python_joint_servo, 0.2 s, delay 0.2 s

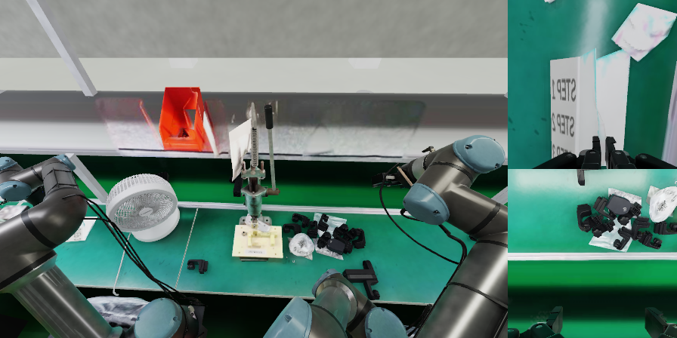R joints 44 -127 111 -95 -69 -42, 375 -387 425, 49 1 -87, 0 100 1, 88. L joints 139 -47 59 -102 -90 131, 402 1000 137, 0 0 -100, 99 14 0, 9. Camera -102 28 963, 70 5 -71, 5 -100 -2
right.servo_j([0.767, -2.218, 1.943, -1.663, -1.208, -0.729])
right.gripper.move(0.088)
left.servo_j([2.433, -0.819, 1.026, -1.780, -1.569, 2.290])
left.gripper.move(0.009)

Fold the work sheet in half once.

left.servo_j([2.417, -0.777, 0.997, -1.792, -1.568, 2.275])
left.gripper.move(0.000)
